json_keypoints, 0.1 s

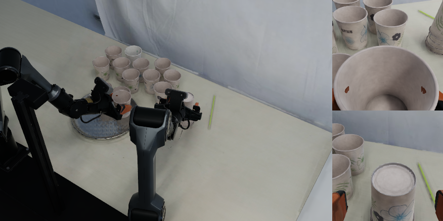R 442 -153 129, 90 23 -37, 25 -97 0, 91. L 343 45 112, 85 -30 -45, -33 -95 1, 65. Camera -496 -666 1215, 59 36 -72, 53 -85 0
{"right": {"points": [334.1, -180.2, 173.8, 428.0, -98.7, 128.7, 455.8, -206.4, 129.1]}, "left": {"points": [241.6, 80.2, 165.1, 329.2, 4.5, 112.0, 356.9, 85.2, 111.1]}}

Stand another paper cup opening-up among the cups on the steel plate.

{"right": {"points": [359.7, -176.5, 166.1, 453.7, -94.7, 121.2, 481.5, -203.5, 121.4]}, "left": {"points": [244.3, 81.3, 130.1, 333.8, 7.8, 78.9, 359.9, 84.1, 78.6]}}
